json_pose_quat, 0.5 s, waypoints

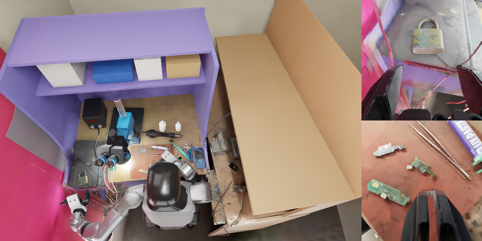R 225 24 29, 42 51 -75, 77 -63 1, 5. L 53 449 64, 87 23 -44, 26 -97 1, 57. Camera -181 -48 1204, 50 -1 -87, -1 -100 0
{"right": {"position": [0.225, 0.024, 0.029], "rotation": [0.148, -0.845, -0.402, -0.318], "gripper": 0.005}, "left": {"position": [0.053, 0.449, 0.064], "rotation": [0.066, -0.840, -0.112, -0.526], "gripper": 0.057}}

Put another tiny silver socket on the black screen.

{"right": {"position": [0.240, -0.163, 0.057], "rotation": [0.105, -0.881, -0.219, -0.405], "gripper": 0.001}, "left": {"rotation": [0.067, -0.840, -0.111, -0.527], "gripper": 0.058}}
